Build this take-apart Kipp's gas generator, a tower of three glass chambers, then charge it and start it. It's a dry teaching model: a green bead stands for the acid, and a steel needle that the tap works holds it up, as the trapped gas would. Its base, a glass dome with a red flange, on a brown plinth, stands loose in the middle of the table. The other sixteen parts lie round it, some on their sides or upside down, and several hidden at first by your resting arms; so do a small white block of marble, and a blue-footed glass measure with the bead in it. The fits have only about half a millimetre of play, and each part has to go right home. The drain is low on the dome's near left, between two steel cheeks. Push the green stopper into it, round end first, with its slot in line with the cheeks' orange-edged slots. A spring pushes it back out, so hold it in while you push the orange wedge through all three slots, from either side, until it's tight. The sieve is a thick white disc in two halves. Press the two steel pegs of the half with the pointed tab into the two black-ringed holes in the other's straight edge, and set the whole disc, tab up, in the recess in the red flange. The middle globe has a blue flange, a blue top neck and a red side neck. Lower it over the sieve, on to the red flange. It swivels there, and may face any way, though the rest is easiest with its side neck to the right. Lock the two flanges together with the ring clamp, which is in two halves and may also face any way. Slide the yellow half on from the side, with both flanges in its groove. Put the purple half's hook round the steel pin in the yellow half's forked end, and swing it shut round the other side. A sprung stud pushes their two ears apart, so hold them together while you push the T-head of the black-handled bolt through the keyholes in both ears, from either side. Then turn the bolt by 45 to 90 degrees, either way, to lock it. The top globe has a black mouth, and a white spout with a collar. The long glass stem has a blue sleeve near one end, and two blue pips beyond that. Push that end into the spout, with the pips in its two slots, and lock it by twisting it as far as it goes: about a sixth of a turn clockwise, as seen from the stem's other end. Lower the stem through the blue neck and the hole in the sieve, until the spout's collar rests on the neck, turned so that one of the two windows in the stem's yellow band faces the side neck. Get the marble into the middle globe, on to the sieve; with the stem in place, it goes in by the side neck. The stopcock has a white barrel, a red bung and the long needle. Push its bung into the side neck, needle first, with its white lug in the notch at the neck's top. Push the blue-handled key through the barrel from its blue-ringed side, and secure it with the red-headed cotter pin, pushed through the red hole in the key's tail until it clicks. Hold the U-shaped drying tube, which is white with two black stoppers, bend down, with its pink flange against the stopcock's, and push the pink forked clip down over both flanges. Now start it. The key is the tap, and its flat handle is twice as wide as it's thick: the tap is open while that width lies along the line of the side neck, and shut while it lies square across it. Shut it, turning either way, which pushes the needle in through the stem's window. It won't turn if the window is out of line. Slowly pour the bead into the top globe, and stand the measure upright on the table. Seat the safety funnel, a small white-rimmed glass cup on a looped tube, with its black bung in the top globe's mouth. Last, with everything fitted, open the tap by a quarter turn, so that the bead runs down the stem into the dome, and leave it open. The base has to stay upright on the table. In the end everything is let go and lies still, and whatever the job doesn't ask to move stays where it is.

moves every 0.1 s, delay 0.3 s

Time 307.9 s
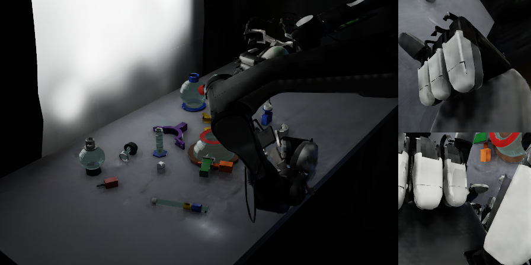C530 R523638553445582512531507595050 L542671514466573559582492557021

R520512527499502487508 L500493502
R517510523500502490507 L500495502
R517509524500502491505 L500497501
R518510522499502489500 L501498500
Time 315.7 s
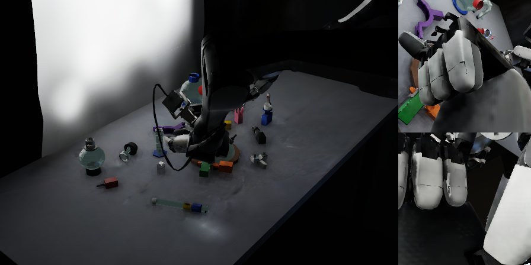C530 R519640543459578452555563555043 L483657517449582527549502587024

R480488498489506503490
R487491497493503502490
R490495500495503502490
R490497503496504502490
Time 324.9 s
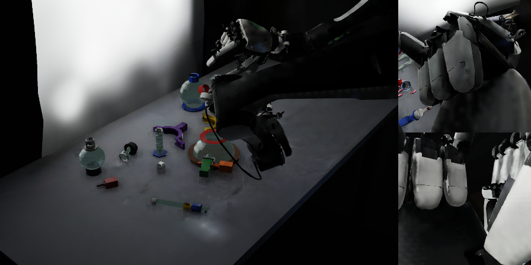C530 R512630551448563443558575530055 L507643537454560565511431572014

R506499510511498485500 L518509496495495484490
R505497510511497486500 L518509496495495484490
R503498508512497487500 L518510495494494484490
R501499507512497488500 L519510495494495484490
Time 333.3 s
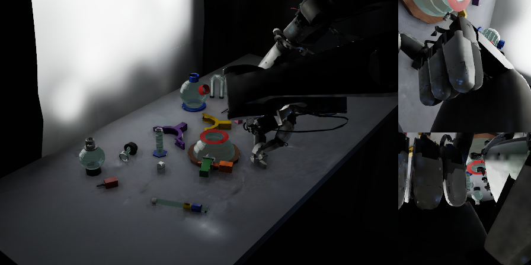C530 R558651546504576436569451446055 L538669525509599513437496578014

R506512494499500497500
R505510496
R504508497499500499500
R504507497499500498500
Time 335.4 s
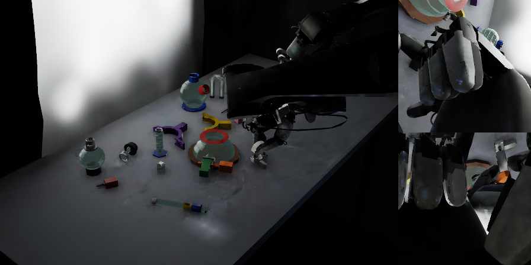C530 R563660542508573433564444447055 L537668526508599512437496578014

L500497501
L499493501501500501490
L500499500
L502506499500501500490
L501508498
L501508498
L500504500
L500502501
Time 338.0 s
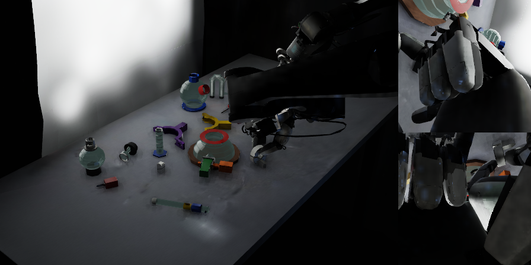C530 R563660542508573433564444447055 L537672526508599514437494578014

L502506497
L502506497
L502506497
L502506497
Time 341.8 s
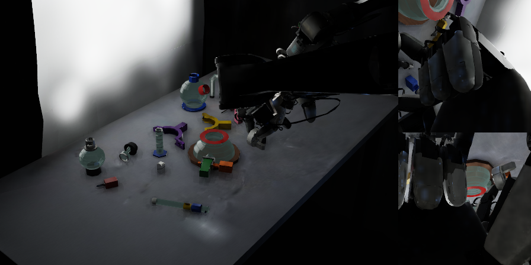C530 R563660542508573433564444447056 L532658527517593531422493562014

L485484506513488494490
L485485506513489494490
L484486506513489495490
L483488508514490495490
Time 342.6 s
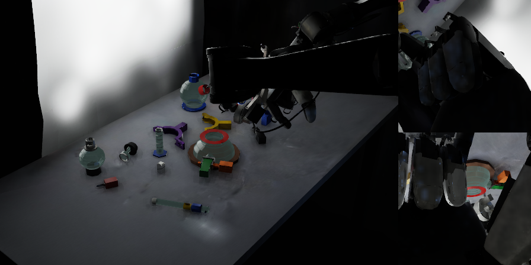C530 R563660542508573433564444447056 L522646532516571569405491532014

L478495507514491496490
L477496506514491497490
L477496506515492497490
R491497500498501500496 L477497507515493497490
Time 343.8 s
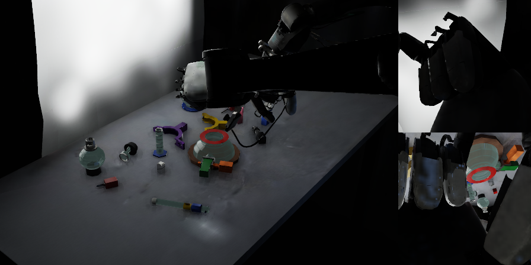C530 R548655544501563422559437450047 L502638542498513599400498498014

R464485504492506502490 L481505498511495498490
R465485505492507502494 L482507497509495498490
R465484504492506502495 L483508497509496497490
R466484504492506502500 L485507498510497497490
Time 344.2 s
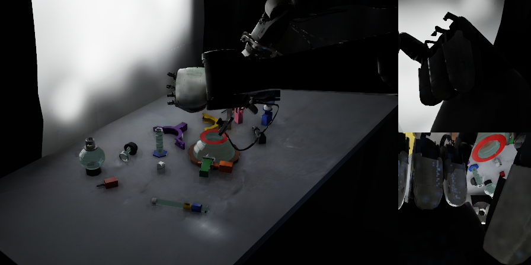C530 R535650547492554416556433452032 L496638543492497600400502492014

R467484503493505502500 L486508498509497497490
R478490501496503502500 L490507498504497498490
R482491500496503502500 L496505499
R484491500496502501500 L500502500
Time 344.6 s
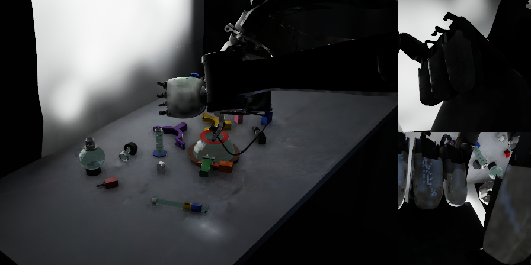C530 R523644549485545412554429455029 L490639542487483598401508488014

R484491501497502501500
R486492500497502502500
R489494499497501501500
R491495500
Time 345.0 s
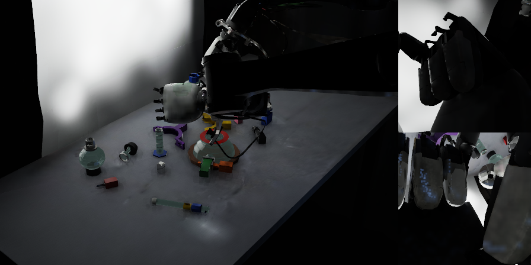C530 R518641550481540411554428456029 L489641541485483597401509487014

R491494500498501501500
R491494499
R492495500498501501500
R493496500
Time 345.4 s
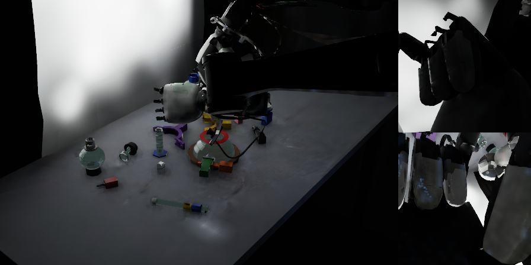C530 R514640550479537410555428458029 L489641541485483597401509487014

R496497499
R498498499
R499498499
hold
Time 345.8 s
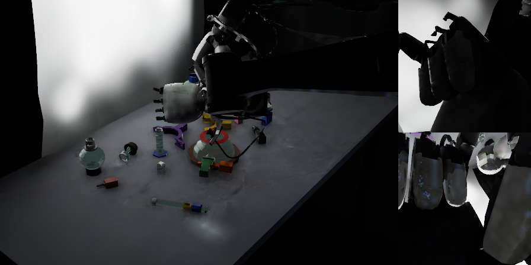C530 R512639550478536409555428458028 L489641541485483597401509487014

hold
hold
hold
hold
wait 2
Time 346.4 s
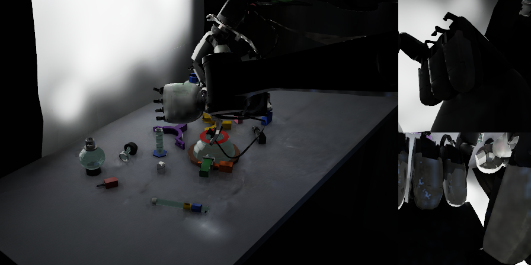C530 R512638550478536409555427458028 L489641541485483597401509487014

R501501501497503499500
R501503502495507498500
R500504502491511497500
R500505502489513496500
R500505503488514495500
R501505504488514495500
R500505504488515495500
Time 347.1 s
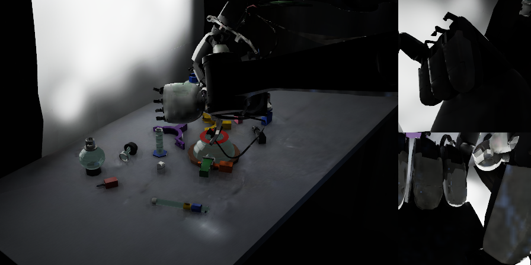C530 R510638548468525409548421462028 L489641541485483597401509487014

R500505505489515495500
R500505505489514495500
R500505505489514495500
R499505505489514495500
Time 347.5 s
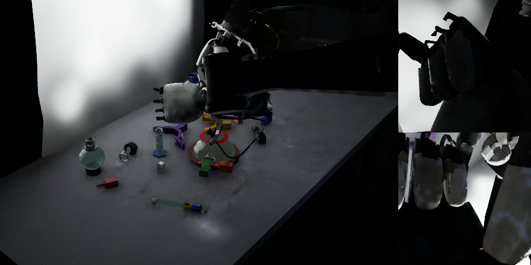C530 R509638548451512414536413467028 L489641541485483597401509487014

R499505504489514495500
R498505504489515495500
R499506505490514494500
R500506504490514495500
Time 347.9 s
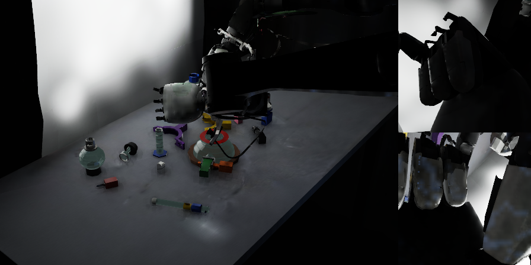C530 R508639549435502424524406477028 L489641541485483597401509487014

R499506504489514495500
R499507504489514495500
R498507504490515495500
R497507503490514496500
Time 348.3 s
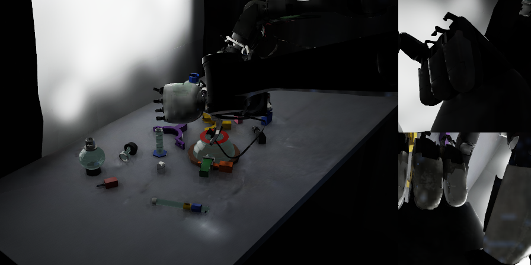C530 R506640551421497439513402488028 L489641541485483597401509487014

R497506502490513496500
R493506499491511496500
R490505496493509497500
R487503494496506499500
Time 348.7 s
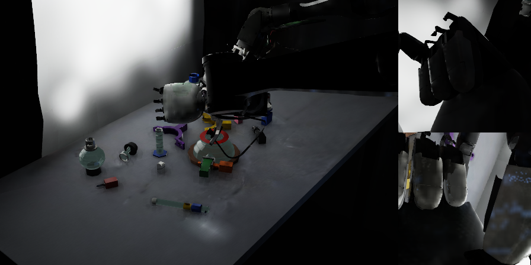C530 R504641552409494458506400502028 L489641541485483597401509487014

R487501493
R488501494499501500500
R490500497
R492500497
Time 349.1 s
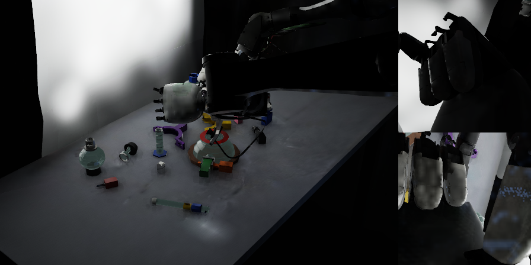C530 R500642551406494466504400508028 L489641541485483597401509487014

R492500497
R492500497
R492500496
R493500496
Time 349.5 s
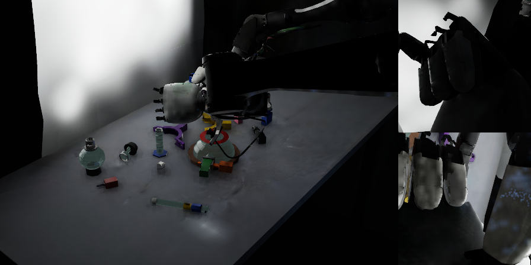C530 R497642551405493468504400508028 L489641541485483597401509487014

R496500498500499500474
R498500499500499500474
R499500500500500500487
R500500500500501500495
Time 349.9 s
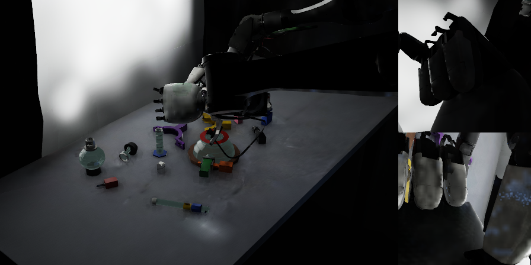C530 R494642550406493467504400508016 L489641541485483597401509487014

R500501500500501500495
R500501501501500500495
hold
hold
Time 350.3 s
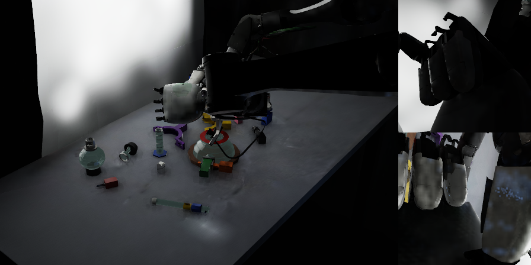C530 R494642549406494468504400508009 L489641541485483597401509487014

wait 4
L500500500501500500522
L500500501501500500522
L500500501500500500515
L500501500499500500511
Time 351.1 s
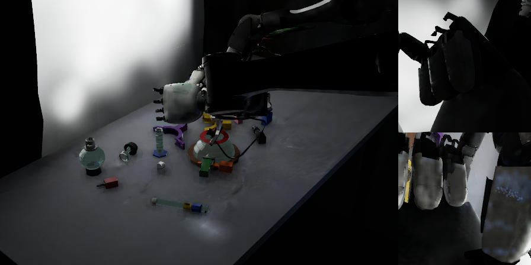C530 R494642550406494467504400508009 L489641541485483597401509487014

L500500500500500500508
L500501499500500500506
L500501499500500500505
L500500500500500500505
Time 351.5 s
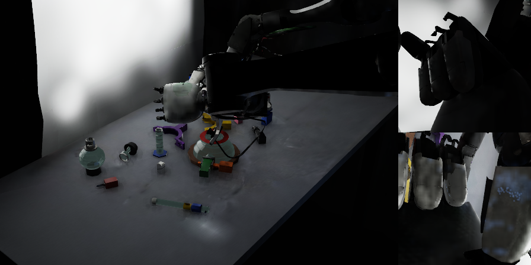C530 R494643550406494467504400507009 L489641542486482597401509487025

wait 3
L500492491
L500484482
L501478474
L501475470
L501483480
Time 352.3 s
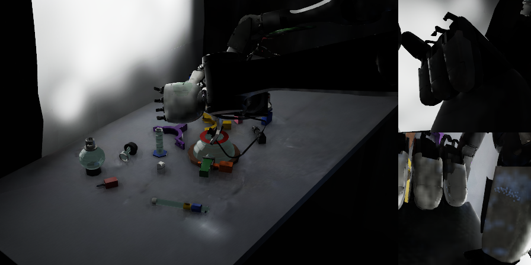C530 R494643550406494467504400507009 L489639540486482597401509488026

L500492491
L500498498
hold
hold
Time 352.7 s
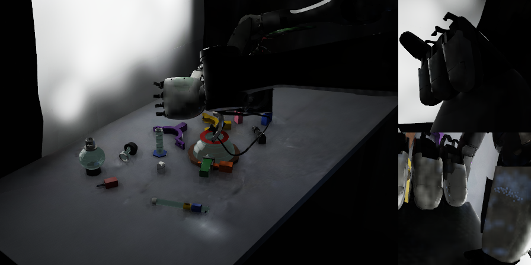C530 R494643550406494467504400507009 L489632532485482597401508486026

hold
hold
hold
R502501500497502498495 L494492503497500502500
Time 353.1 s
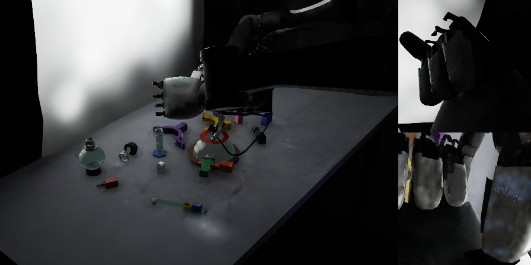C530 R494643550406494467504400507008 L489632532485482597401509487026

R505503500493505496495 L488484505495500504500
R506504499492506495495 L484470509499502505500
R508506499492506493495 L482464511501503505500
R507505499492506494495 L481463511501503505500
R507504499491506494495 L484462511504503504500
R507504499491506494495 L487462512507504503500
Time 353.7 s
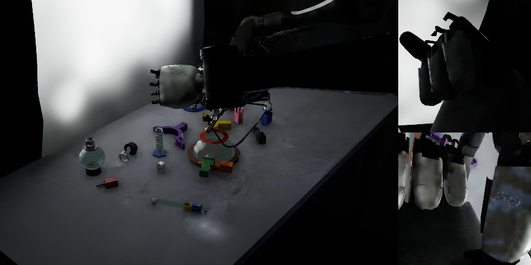C530 R495643549403497476499402518008 L487625535490487599400503491026

R507505499492506494495 L489463513507505504500
R507505499492506493495 L492463513508507503500
R507505499491507493495 L495463512510507502500
R507504498492506494495 L496467510510507501500
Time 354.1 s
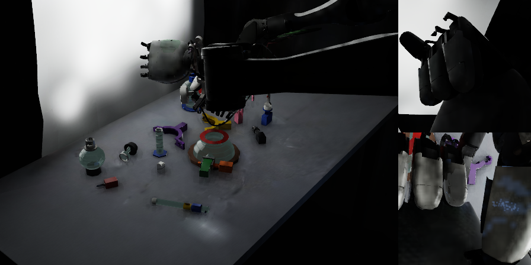C530 R496644549401502486493405530008 L483611541498481598400498498026

R508505498492506493495 L498468510510508501500
R508505499491508492495 L500467510511509500500
R506504499493506494495 L500474507509506500500
R508504498492506493495 L502474506509508500500
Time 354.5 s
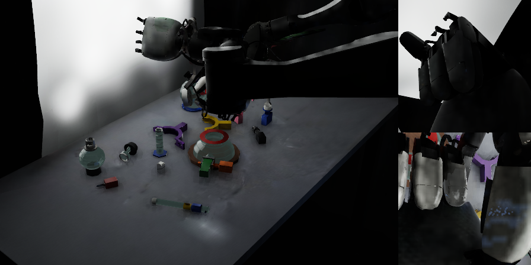C530 R498646548401511495488410543008 L483598546510468594401496509026

R508505499490508490495 L506470508511511499500
R507503498494505493495 L503480505507507499500
R507504498494505494495 L504481503507507498500
R508505498492508491495 L509476504509511497500
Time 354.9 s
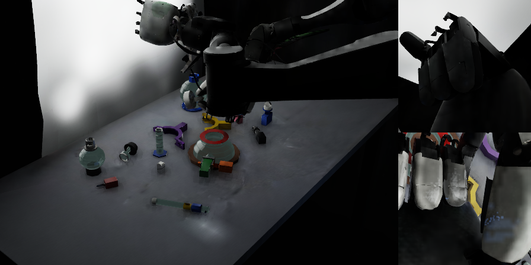C530 R501648548403522504484419556008 L486586550522454586403495522026

R510506498490510489495 L512474504510514496500
R510505497490510489495 L512475503510515495500
R510503496490509489495 L512480501508514494500
R509501495491509489495 L512483500506514493500
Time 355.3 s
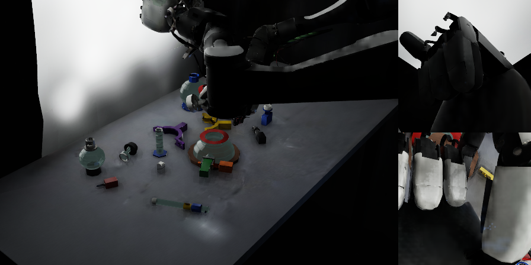C530 R503650548407535512481428566008 L491577552532443575407496536026

R509501495491510489495 L513485499505515492500
R509502494491510489495 L512488498504515491500
R508500494491510489495 L511491497502514490500
R507499494492510489495 L510494497500513490500
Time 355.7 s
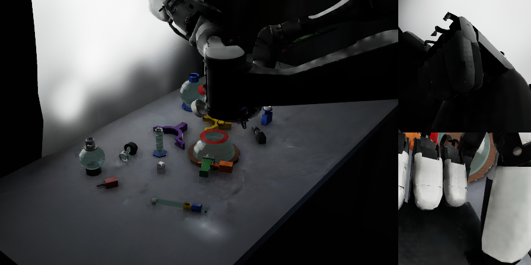C530 R507652547418553520481441579008 L498569552540431561417500556026

R506498493492510490495 L509496498499513489500
R505497493491510490495 L507498498498512487500
R504497492491510490495 L505502498496511487500
R503496492491511490495 L505503498495511486500
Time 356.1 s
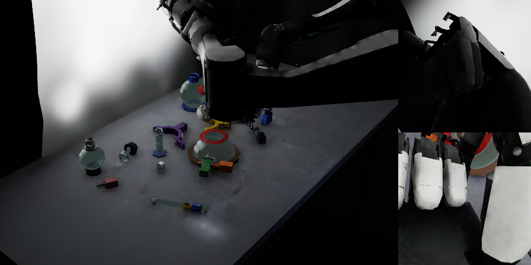C530 R510654545432569524486455588008 L503566551540424551431511571026

R502495488491510490495 L503505499494510486500
R501495486491509491495 L502506500493508486500
R499495490494505496495 L499505501495504492500
R499496491494505496495 L499507502493503492500
